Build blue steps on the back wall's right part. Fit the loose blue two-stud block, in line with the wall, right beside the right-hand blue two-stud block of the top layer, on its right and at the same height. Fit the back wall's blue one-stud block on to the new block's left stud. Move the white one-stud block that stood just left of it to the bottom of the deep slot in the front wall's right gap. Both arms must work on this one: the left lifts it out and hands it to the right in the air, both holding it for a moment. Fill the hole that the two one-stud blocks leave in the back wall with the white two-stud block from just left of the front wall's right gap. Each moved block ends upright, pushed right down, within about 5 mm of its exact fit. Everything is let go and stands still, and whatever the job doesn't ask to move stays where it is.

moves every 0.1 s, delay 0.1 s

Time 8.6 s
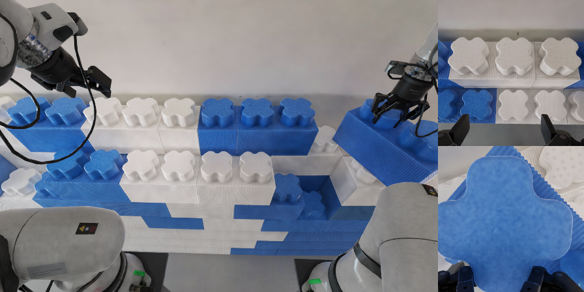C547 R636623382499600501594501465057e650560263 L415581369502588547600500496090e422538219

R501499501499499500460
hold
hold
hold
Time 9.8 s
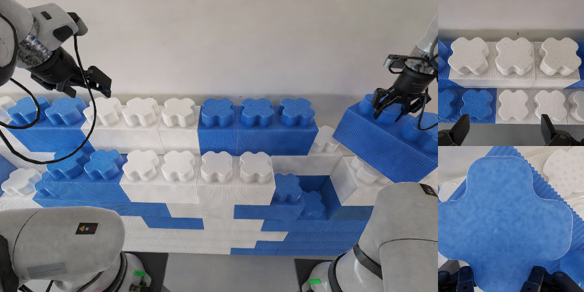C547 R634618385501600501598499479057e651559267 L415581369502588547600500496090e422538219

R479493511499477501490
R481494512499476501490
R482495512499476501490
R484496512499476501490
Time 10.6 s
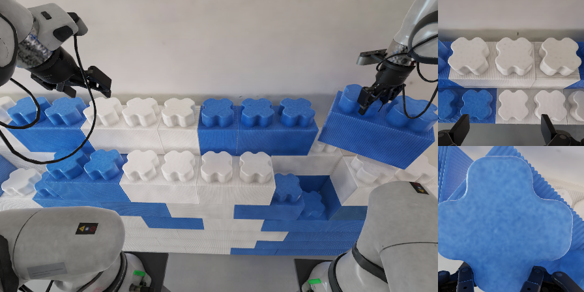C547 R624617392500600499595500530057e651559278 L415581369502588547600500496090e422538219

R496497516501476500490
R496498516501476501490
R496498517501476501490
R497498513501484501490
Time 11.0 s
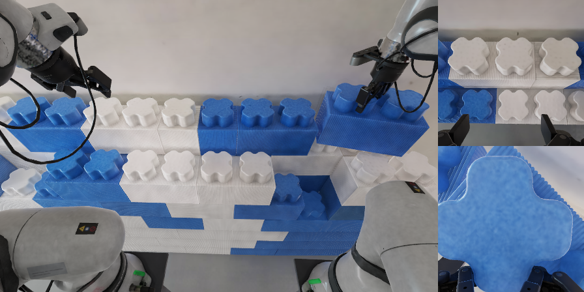C547 R623617397501600498584500554057e651560283 L415581369502588547600500496090e422538219

R496500510502488501490
R495502508502491501490
R495503506502492500490
R495503507502492500490
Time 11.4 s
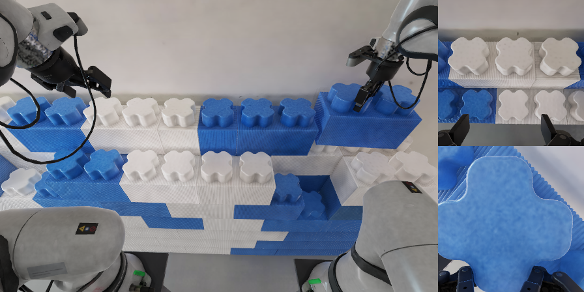C547 R622618399500600498577501564057e651561286 L415581369502588547600500496090e422538219

R494503507502493500490
R494503508502493501490
R495502507502495501490
R497500506502497501490
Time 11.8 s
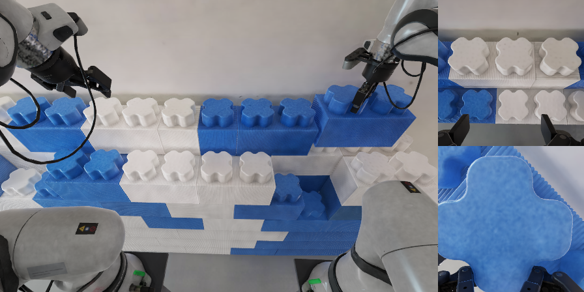C547 R620620400501600498572501569057e651562288 L415581369502588547600500496090e422538219

R499498504503498501490
R500497504
R501496503
R500496503
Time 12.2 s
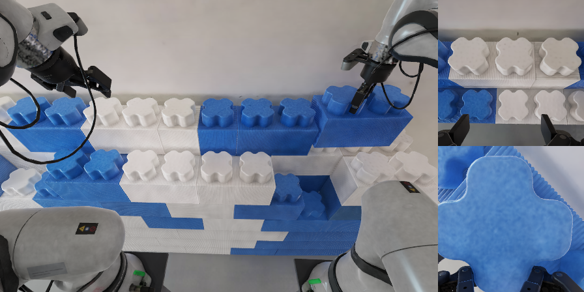C547 R620621401500600498571501570057e651563288 L415581369502588547600500496090e422538219

R500496502
R499496502
R499497500
hold
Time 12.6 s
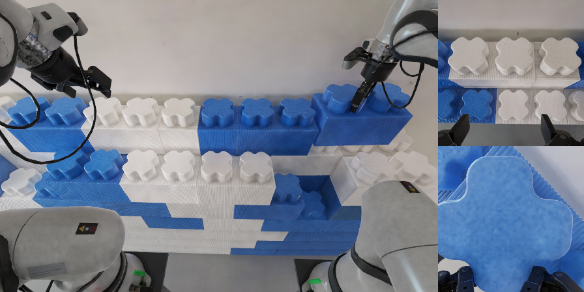C547 R620620402500600500571500571057e651564288 L415581369502588547600500496090e422538219

hold
R500501498
R500501498
R499501499
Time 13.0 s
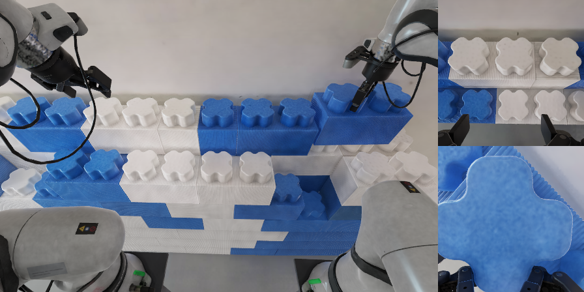C547 R620620401499600500571500570057e651565288 L415581369502588547600500496090e422538219

R499501499
hold
hold
hold
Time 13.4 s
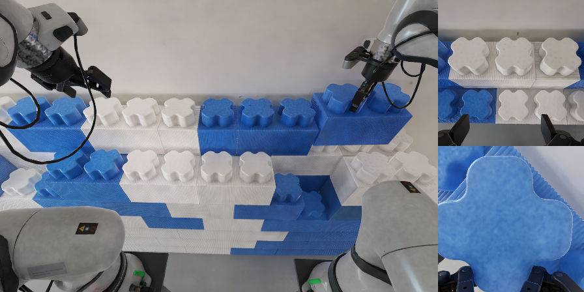C547 R619620401499600500571500571057e651565287 L415581369502588547600500496090e422538219

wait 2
R500503500
R499506500
R498509500
R497511500500502500490
R497515500
R498519500
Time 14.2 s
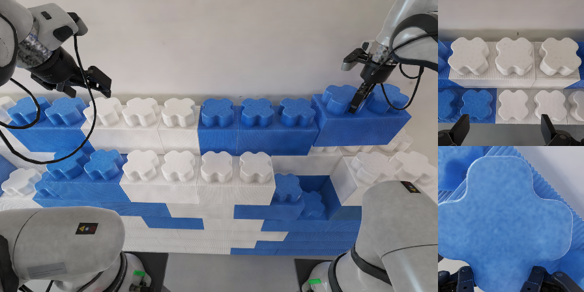C547 R619622401500600501571499571057e652565287 L415581369502588547600500496090e422538219

R498524500
R498526500
R498522500
R500521500
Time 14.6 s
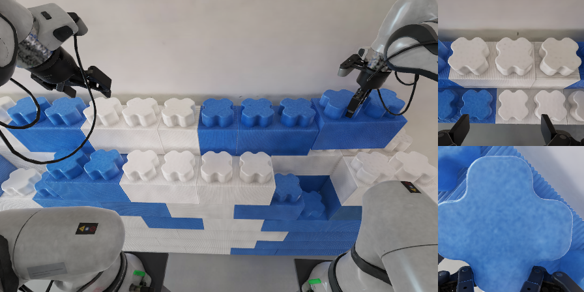C547 R619628401500600500571499571057e652566287 L415581369502588547600500496090e422538219

R500519500
R500516500
R500514500
R500512500
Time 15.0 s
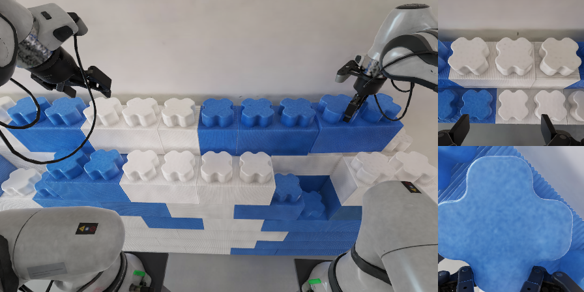C547 R619632401500600500571500571057e653568287 L415581369502588547600500496090e422538219

R500511500
R499512500
R499511500
R500509500
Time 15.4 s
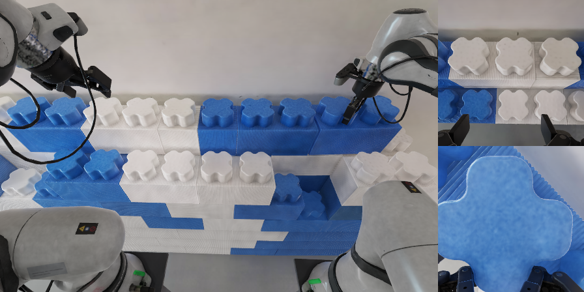C547 R619635401500600500571499571057e653569287 L415581369502588547600500496090e422538219

R500507500
R500505500
R500504500
R500504500
R499504500
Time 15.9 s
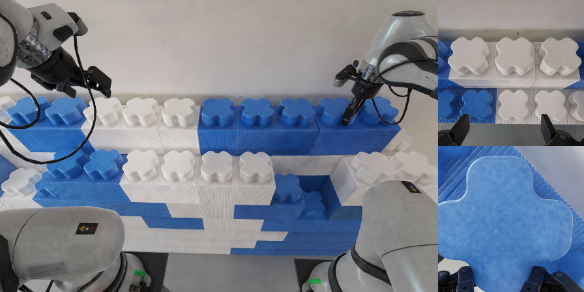C547 R619635401500600501571499571057e653569287 L415581369502588547600500496090e422538219

R499504500
R499503500
R499503500
R499503500
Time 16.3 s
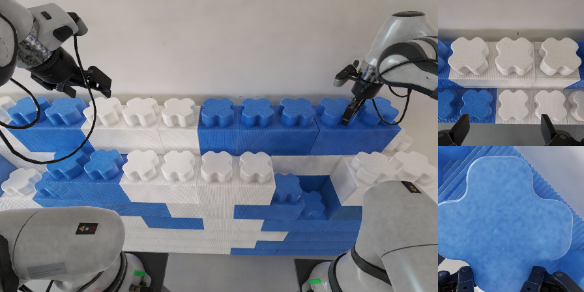C547 R619635401500600501572499570057e653570287 L415581369502588547600500496090e422538219

R499503500
R499503500
R499503500
R499503500
R499503500
R499503500
R499503500
R499503500499500500533
R499503500499500500533
R499503500499500500533
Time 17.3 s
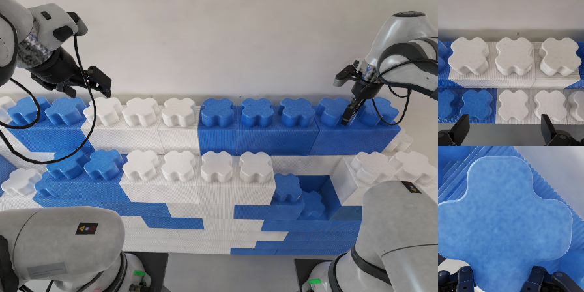C547 R619636401500600501572500569064e653570287 L415581369502588547600500496090e422538219

R499502500499499500526
R499497501500499500513
R499494501
R500494501
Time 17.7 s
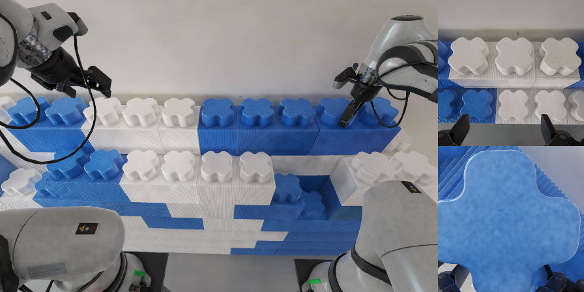C547 R618638401499600500572501569089e654571287 L415581369502588547600500496090e422538219

R501494501
R502496500
R502497499
R503499499
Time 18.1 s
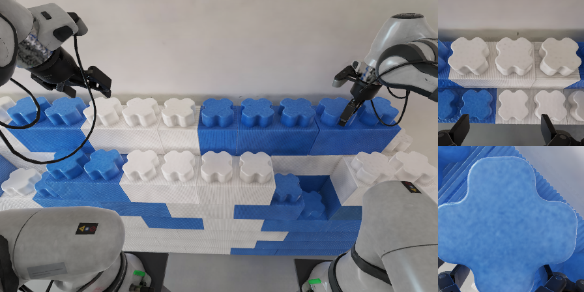C547 R618636402499600501572500569089e654571287 L415581369502588547600500496090e422538219

R503499499
R503485498
R503470498
R503451498
R501439498
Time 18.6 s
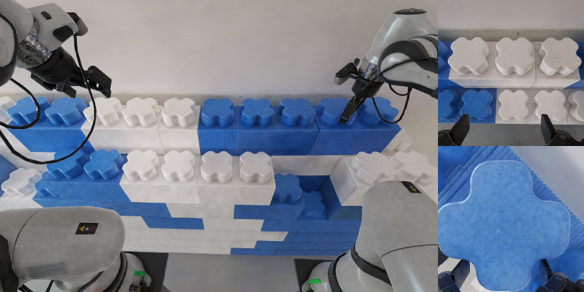C547 R619630402500600502572498569089e653569287 L415581369502588547600500496090e422538219

R489440497
R477447498497499500500
R463466499496498500500
R454483499496499500500
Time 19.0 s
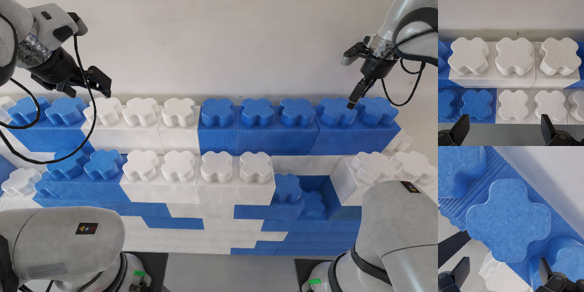C547 R614614402500600504571498570089e651564289 L415581369502588547600500496090e422538219

R450495499496501500500
R461500498496501500500
R461501496497501501500
R459501494497502501500
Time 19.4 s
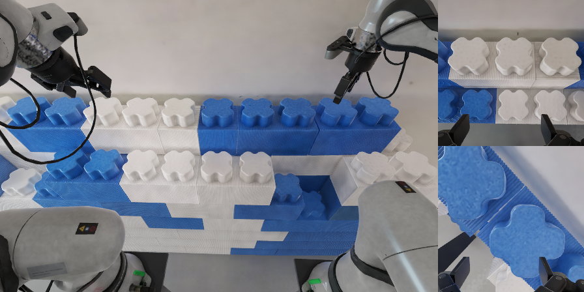C547 R601612404501600503570498571089e648561295 L415581369502588547600500496090e422538219

R454502493497502501500
R462501494498502501500
R459500496
R457499497
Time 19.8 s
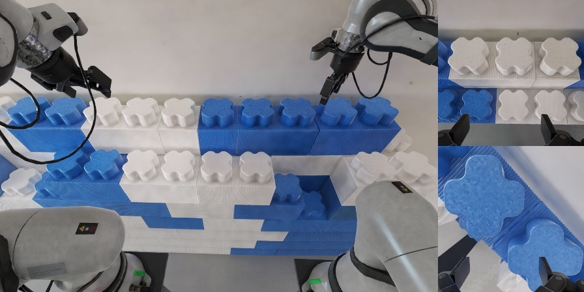C547 R590613403501600502570498571089e646560299 L415581369502588547600500496090e422538219

R452499497
R461500496
R459500496
R458501497
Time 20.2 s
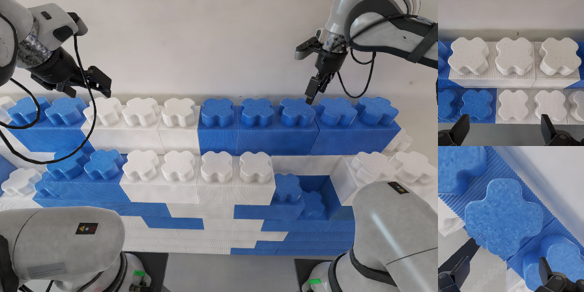C547 R578612403501600502570498571089e643559305 L415581369502588547600500496090e422538219

R453501497498502501500
R462502497498502500500
R460502497498502500500
R458501498498502500500
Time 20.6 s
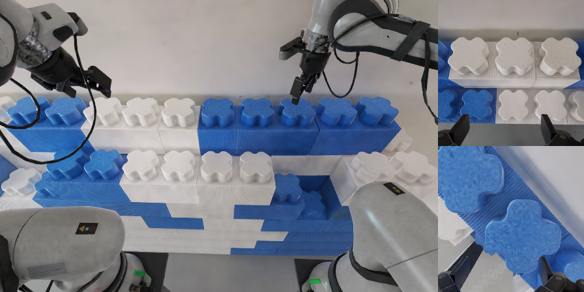C547 R566612403501600502570498572089e640557310 L415581369502588547600500496090e422538219

R454501499497502501500
R463501499497502501500
R462500501497503501500
R460499502498503501500
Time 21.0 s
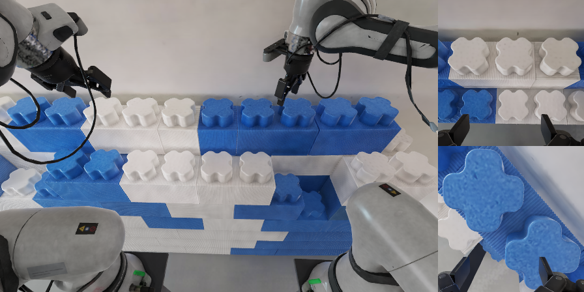C547 R554613403501600502569498572089e635556316 L415581369502588547600500496090e422538219

R455498502498503501500
R463498501498503500500
R462498502498503500500
R459498502498503500500
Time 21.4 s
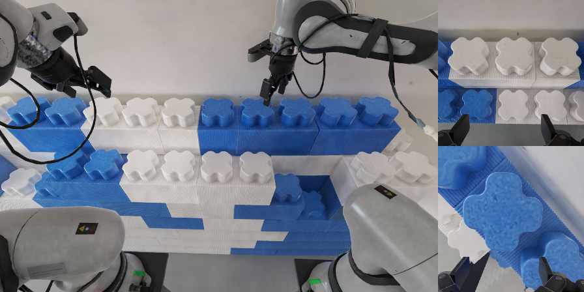C547 R542613403501600502569498572089e629554322 L415581369502588547600500496090e422538219

R455498502498503501500
R464498502497503500500
R462498502497503500500
R460497503498503500500
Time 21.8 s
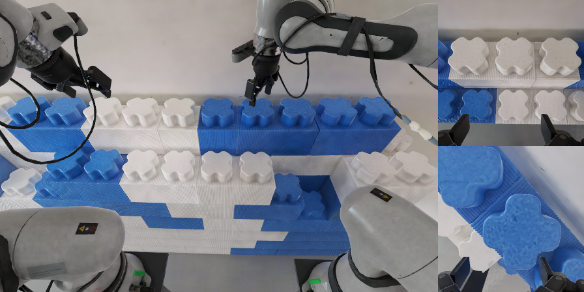C547 R531614403501600502569498572089e622553327 L415581369502588547600500496090e422538219

R455497503498503501500
R464497502498503501500
R462498502498503500500
R460500503498503500500
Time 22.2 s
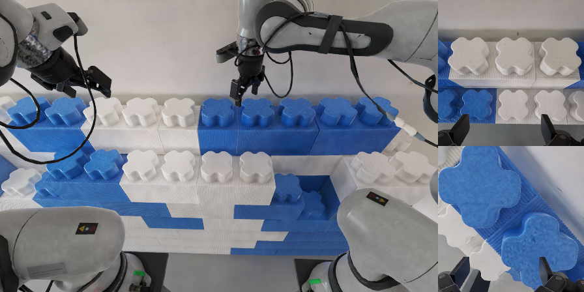C547 R519614404501600501569498572089e614552333 L415581369502588547600500496090e422538219

R460501503498503501500
R463511503498503501500
R469520503498503501500
R482529503499503500500
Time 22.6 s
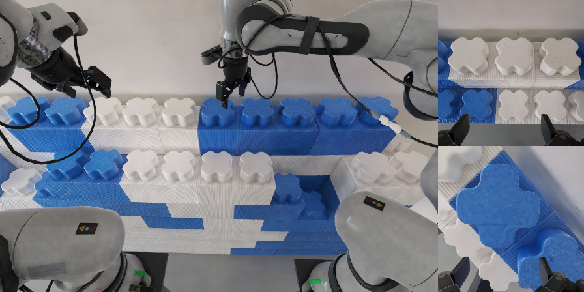C547 R508617404501600501569499573089e607552337 L415581369502588547600500496090e422538219

R491532504499504500500
R498530505500503501500
R500520505501503501500
R499518503
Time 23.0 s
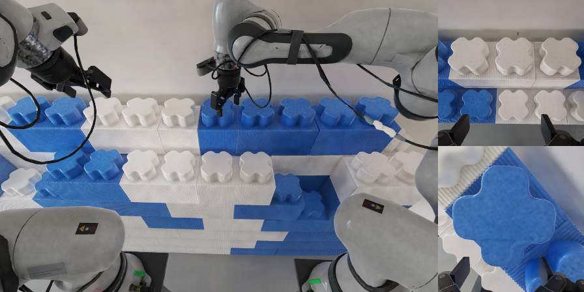C547 R506626404501600499570500572089e605554339 L415581369502588547600500496090e422538219

R498516502
R497516501
R497516501
R497515501
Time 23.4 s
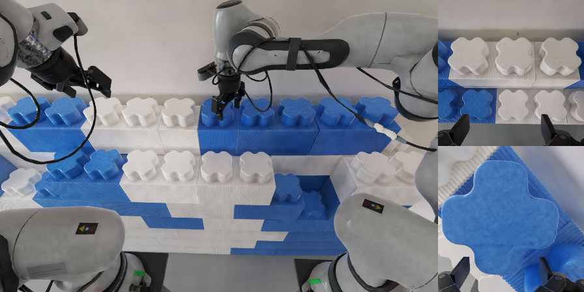C547 R506630404502600499570499572089e605554339 L415581369502588547600500496090e422538219

R496514501501502502500
R496513502500502503500
R496513502500502503500
R496511502500502503500
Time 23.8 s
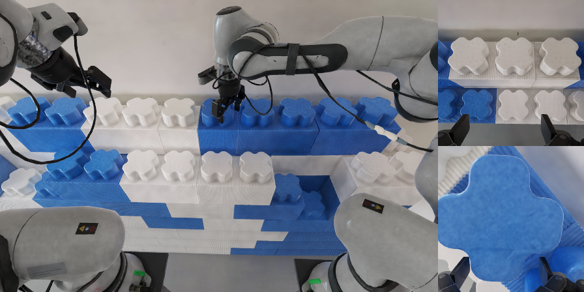C547 R507633404502600499570499572089e605555340 L415581369502588547600500496090e422538219

R495508502500502502500
R495506501501502502500
R495504501501502502500
R495504502501502502500
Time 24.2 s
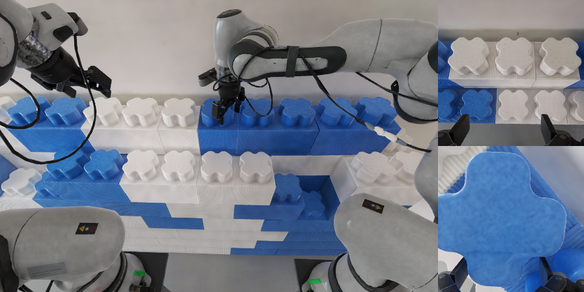C547 R507635404502600499570499572089e605556340 L415581369502588547600500496090e422538219

R496503502501502502500
R497503501
R498503501
R499502500
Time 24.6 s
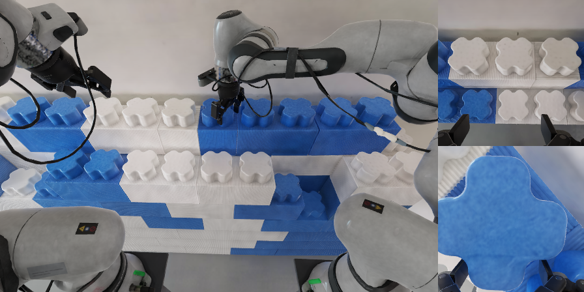C547 R506635405501600500571499571089e605556340 L415581369502588547600500496090e422538219

hold
hold
hold
hold
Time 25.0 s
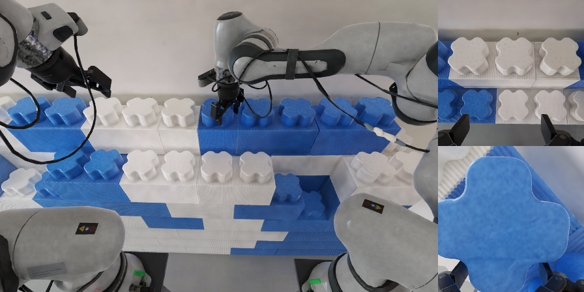C547 R505636405500600500571500570089e606557340 L415581369502588547600500496090e422538219

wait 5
R498499499500502500500
R496500498500504500500
R496500498500503500460
R497500498500502500460
R497499499500501500460
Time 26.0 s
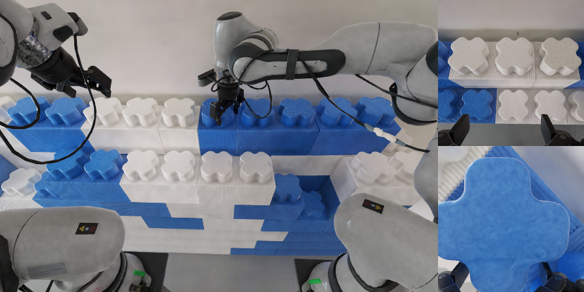C547 R505636404500600500573500568073e606557340 L415581369502588547600500496090e422538219

R498499499500500500460
R498499499500500500460
R498500499500500500460
R498499499500500500460
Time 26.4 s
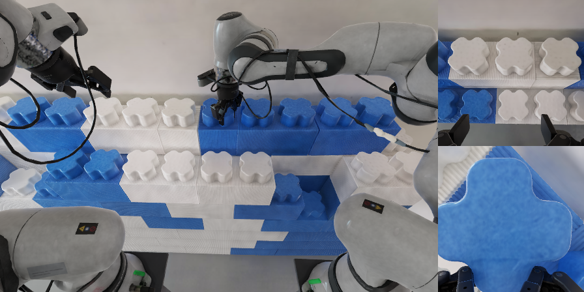C547 R505636404500600500573500568057e606557340 L415581369502588547600500496090e422538219

R498499500500500500460
R499499500
R499499500
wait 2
R499494500
R500488500
R501474500
R502461500
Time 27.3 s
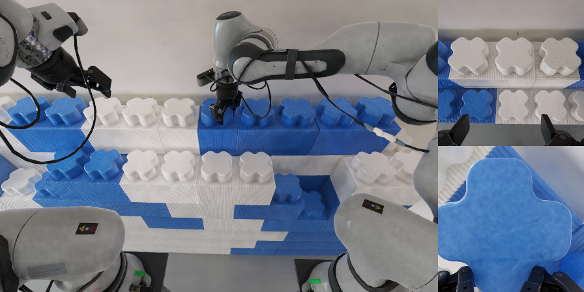C547 R504634404500600501573500568057e605556340 L415581369502588547600500496090e422538219

R502449501
R502443500
R503456500
R504457499
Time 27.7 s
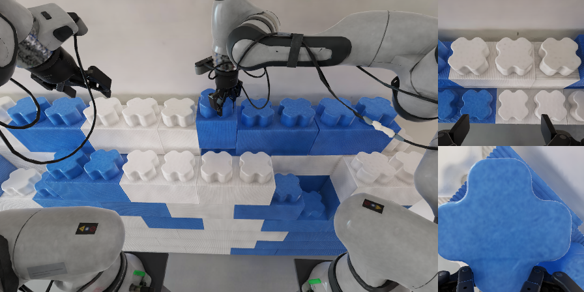C547 R503621405499600502574499567057e605554339 L415581369502588547600500496090e422538219

R506457498497499498490
R506452498497498498490
R506462499497498498490
R504459499497497498490
